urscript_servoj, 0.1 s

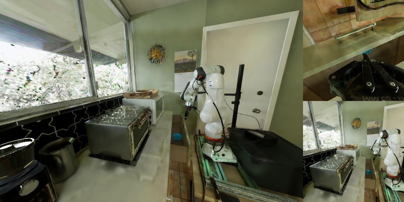R joints -41 3 -29 -139 24 126 -77, 199 -379 12, 19 30 -94, 16 93 33, 0. Camera 209 772 480, 35 -91 -20, -93 -35 -4
servoj([-0.7103, 0.0456, -0.5108, -2.4224, 0.4266, 2.2014, -1.3407])
rq_move(255)

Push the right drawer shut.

servoj([-0.8059, 0.1331, -0.5632, -2.3975, 0.6467, 2.1242, -1.8040])
rq_move(254)
